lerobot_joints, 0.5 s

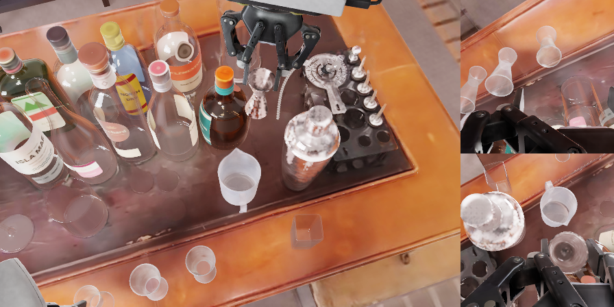R joints 6 20 21 -99 14 102 51, 487 -154 242, -38 23 -90, 52 86 0, 43. L joints -10 -40 -45 -167 -41 147 9, 273 208 190, 26 -14 -96, 48 88 0, 87. Camera 153 -3 761, 40 -12 -91, -29 -96 0
{"right_j1.pos": 5.6, "right_j2.pos": 19.9, "right_j3.pos": 21.4, "right_j4.pos": -98.6, "right_j5.pos": 14.4, "right_j6.pos": 101.9, "right_j7.pos": 51.4, "right_grip.pos": 49, "left_j1.pos": -10.4, "left_j2.pos": -40.2, "left_j3.pos": -45.2, "left_j4.pos": -166.9, "left_j5.pos": -41.2, "left_j6.pos": 146.8, "left_j7.pos": 8.5, "left_grip.pos": 100}

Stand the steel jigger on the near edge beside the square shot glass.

{"right_j1.pos": 8.0, "right_j2.pos": 9.2, "right_j3.pos": 23.1, "right_j4.pos": -114.2, "right_j5.pos": 22.7, "right_j6.pos": 113.1, "right_j7.pos": 63.0, "right_grip.pos": 4, "left_j1.pos": -10.4, "left_j2.pos": -40.2, "left_j3.pos": -45.2, "left_j4.pos": -166.9, "left_j5.pos": -41.2, "left_j6.pos": 146.8, "left_j7.pos": 8.5, "left_grip.pos": 100}
